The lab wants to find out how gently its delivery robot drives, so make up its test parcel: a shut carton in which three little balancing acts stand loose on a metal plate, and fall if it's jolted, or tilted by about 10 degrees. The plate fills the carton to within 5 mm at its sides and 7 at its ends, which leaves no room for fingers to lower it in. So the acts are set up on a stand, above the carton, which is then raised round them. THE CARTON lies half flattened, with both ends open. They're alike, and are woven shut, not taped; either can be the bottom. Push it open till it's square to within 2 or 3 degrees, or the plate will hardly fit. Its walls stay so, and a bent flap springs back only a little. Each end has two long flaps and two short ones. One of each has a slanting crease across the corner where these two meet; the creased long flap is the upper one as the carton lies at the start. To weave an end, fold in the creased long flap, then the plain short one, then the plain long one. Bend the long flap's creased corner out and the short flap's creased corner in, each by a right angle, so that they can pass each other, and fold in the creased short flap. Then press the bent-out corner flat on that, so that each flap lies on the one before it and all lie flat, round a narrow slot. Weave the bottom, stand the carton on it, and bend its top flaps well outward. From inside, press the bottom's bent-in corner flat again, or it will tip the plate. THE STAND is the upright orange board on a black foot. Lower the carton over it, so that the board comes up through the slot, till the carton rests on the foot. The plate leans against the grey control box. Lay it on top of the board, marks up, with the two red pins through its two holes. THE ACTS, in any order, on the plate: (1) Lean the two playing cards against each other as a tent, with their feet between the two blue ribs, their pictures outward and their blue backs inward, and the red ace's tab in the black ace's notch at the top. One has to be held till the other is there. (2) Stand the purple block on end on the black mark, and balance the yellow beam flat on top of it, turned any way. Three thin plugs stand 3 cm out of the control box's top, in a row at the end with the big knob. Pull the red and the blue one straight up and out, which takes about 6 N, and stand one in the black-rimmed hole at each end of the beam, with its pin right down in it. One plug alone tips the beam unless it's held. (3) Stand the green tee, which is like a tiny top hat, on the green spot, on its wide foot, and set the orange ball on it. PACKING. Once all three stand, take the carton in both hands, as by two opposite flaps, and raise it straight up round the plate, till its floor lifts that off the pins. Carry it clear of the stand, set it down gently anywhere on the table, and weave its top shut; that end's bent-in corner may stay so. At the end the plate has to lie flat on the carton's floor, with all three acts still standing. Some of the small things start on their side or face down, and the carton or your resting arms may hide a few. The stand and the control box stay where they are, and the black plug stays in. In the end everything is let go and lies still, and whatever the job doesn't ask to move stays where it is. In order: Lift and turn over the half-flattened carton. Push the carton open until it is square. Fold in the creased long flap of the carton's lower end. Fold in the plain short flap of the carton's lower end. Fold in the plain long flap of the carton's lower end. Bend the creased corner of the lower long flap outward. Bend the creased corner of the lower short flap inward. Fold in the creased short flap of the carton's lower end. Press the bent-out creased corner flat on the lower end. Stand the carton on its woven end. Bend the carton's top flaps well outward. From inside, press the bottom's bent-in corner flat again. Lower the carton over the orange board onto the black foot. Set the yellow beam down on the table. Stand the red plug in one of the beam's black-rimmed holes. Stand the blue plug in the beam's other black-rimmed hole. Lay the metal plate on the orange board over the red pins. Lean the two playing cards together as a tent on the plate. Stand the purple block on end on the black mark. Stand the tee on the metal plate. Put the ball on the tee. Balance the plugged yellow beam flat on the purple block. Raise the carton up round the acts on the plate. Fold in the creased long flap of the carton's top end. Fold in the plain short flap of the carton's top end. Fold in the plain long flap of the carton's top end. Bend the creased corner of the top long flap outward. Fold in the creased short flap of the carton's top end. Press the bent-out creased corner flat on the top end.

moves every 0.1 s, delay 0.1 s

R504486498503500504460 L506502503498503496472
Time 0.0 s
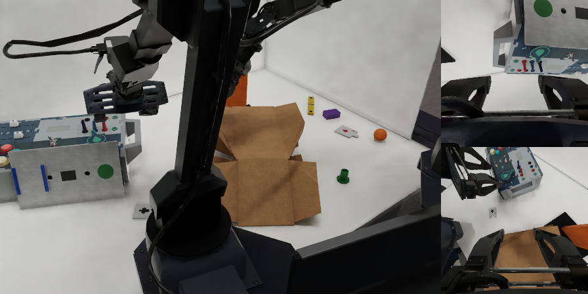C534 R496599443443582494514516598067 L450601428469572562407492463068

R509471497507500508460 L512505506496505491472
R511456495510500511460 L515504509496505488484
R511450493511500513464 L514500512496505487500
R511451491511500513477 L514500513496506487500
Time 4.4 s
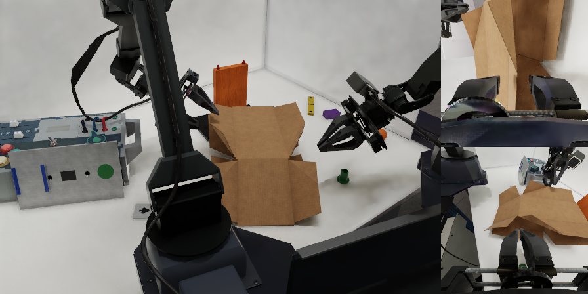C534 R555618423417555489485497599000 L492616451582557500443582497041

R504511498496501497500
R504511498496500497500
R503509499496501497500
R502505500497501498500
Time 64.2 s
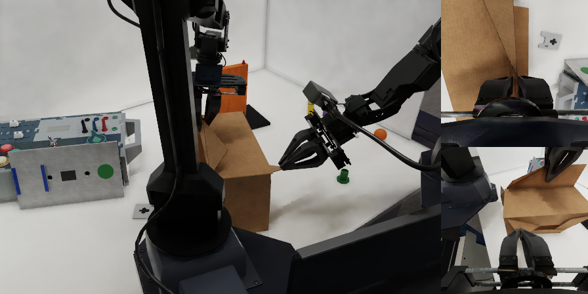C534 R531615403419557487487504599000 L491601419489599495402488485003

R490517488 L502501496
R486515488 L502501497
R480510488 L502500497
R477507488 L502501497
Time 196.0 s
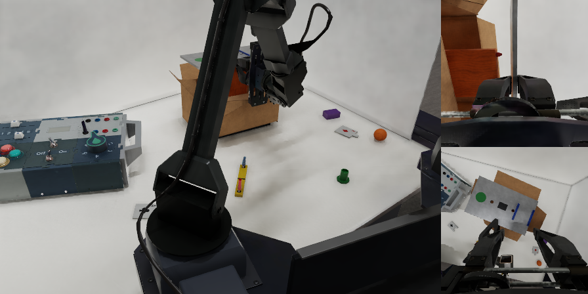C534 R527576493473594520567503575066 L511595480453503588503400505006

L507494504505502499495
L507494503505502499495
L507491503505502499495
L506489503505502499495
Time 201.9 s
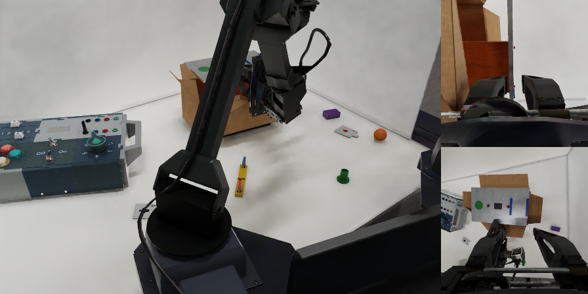C534 R535582492472594520588517544066 L513602483455495589503400497019

R517508497495521506500 L514496473
R517509497495520506500 L519488469
R517509498495519506500 L507488465494502499540
R517509498494520506500 L493494462488502498540
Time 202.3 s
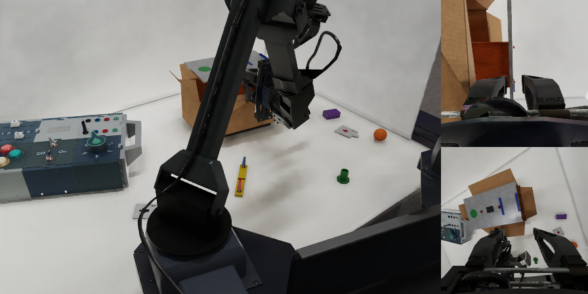C534 R540585491470593521595526519066 L516602475454497589504400499026

R512506498496514504500 L491499472489502499535
R512507498496513503500 L485506474487501499516
R513508497496515504500 L480513472483501499506
R512507498497512503500 L483511477486501499500
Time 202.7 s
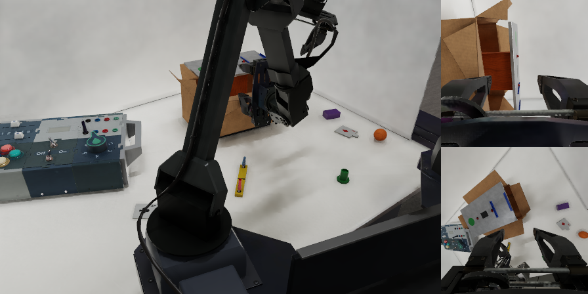C534 R544588490469593521595532498066 L512601465456511589502401514067

R513507499496513504500 L480513476485501499500
R514510498495516504500 L476517472483501499500
R512508499496513503500 L481513477486501499500
R512509498497513503500 L480514475485501499500
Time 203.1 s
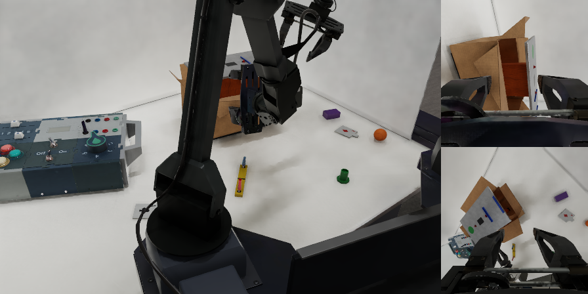C534 R548591490469593522591536479066 L506605457458528586500405531067

R513510498496515504500 L477518471483502499500
R512508498497512503500 L481514477486501499500
R513509498496513503500 L480516475485501499500
R514512498495516503500 L478519471482501499500
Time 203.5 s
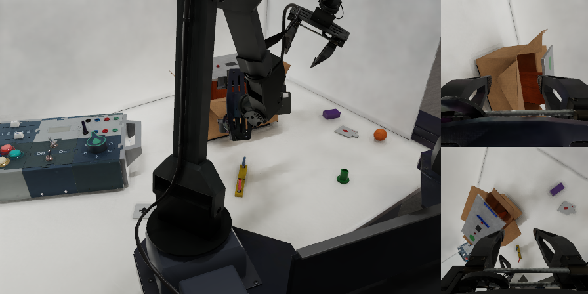C534 R551594489468592523585538463066 L500608450460543581499411546067

R512509498496513503500 L481516476485501499500
R512510498496513503500 L480517474485501498500
R514512497495515503500 L478520470482501498500
R511510498496512502500 L482517475485501499500
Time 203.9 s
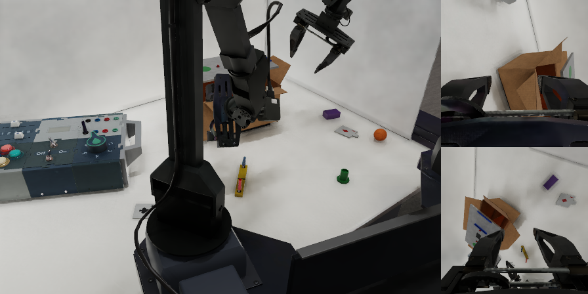C534 R555597489469592523575539447066 L493612442462557572499421562067

R512511498496513502500 L480519473484500498500
R514513498495516503500 L479521469482501498500
R512511498496513502500 L482518474485500498500
R513512498496513502500 L482519472484500498500
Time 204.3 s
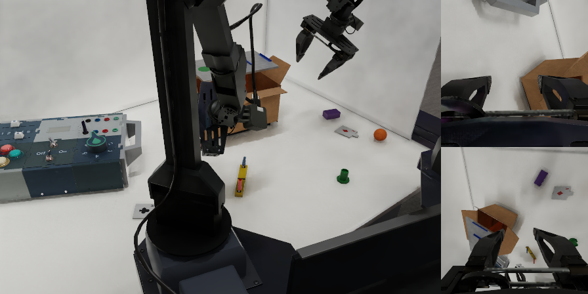C534 R558600488469592524562539432066 L486616435464570561499434575067

R514514497495515503500 L481521469482501498500
R512512497496512502500 L482518473485500498500
R513513498496513502500 L482519472484499497500
R514515497495516503500 L482521468482500497500
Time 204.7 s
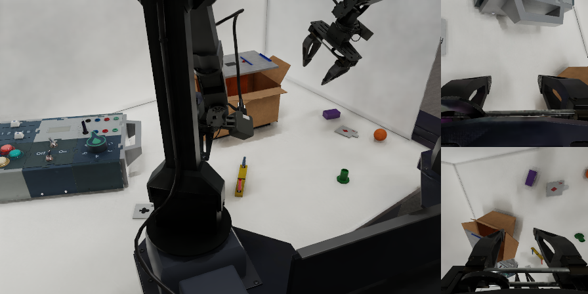C534 R561604488470592525549537421066 L479620427465580549500448585067

R513513497495513502500 L484518472485499497500
R513513497495513502500 L484519471484499496500
R514515496495516503500 L482521468482500496500
R512513497496513502500 L485518473485499497500
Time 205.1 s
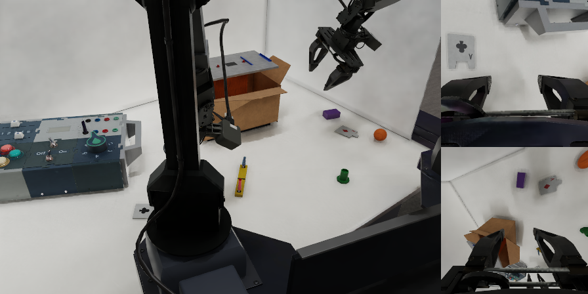C534 R565608488470592525532534412066 L473625419467588533501465594067

R513514497495513502500 L485519472484498497500
R514516497494516502500 L483521468481500497500
R512514496495513501500 L486517474485499497500
R513516496495513501500 L484516475485499497500
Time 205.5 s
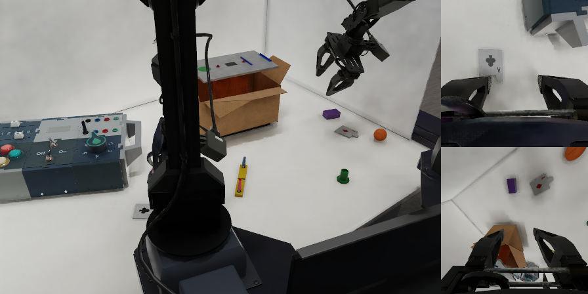C534 R568611488471592526514531406066 L466630410469594516500483599067

R515520495494515501500 L483518473483501497500
R513518496494512501500 L485515477486500498500
R514520495494514501500 L494510487492500498500
R516522495493518502500 L500506495496501499500
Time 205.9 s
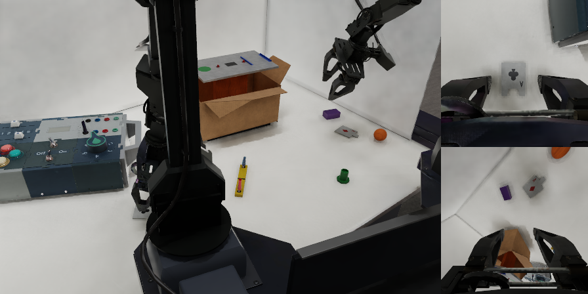C534 R572614488473592526497526404066 L460633403471596501500499600067

R518525494492520502500 L502504498
R519526494492520502500 L502504498
R519526493491521501500 L502504498
R519527493491521501500 L503504498
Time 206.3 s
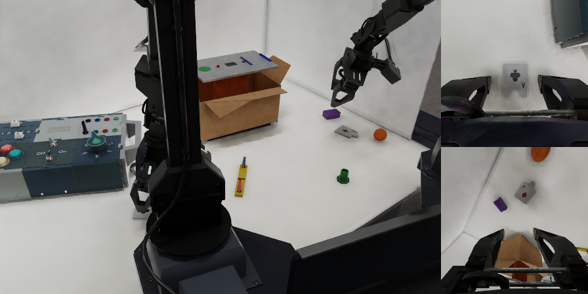C534 R576620488475593526472519406066 L460634403472596499500500600067

R519527493492521501500 L502503499
R519527493492521501500 L501502500
R518526492492520501500
R516524492493517501500
